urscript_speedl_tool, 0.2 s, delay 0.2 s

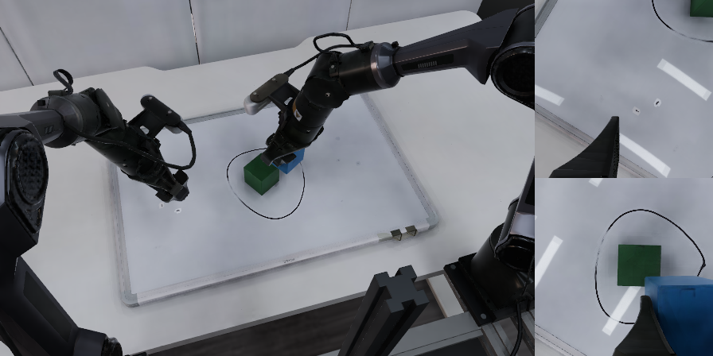R 34 649 532, -24 95 20, 66 1 75, 49. L -183 643 466, 22 94 25, 75 0 -66, 98. Camera 774, 0 81 58, 100 0 0

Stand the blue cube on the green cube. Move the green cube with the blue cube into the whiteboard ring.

speedl(in_tool([0.010, -0.017, 0.004, 0.00, 0.00, 0.00]), a=5) # right
rq_move(166) # right
speedl(in_tool([-0.012, -0.009, -0.008, 0.00, 0.00, 0.00]), a=5) # left
rq_move(1) # left
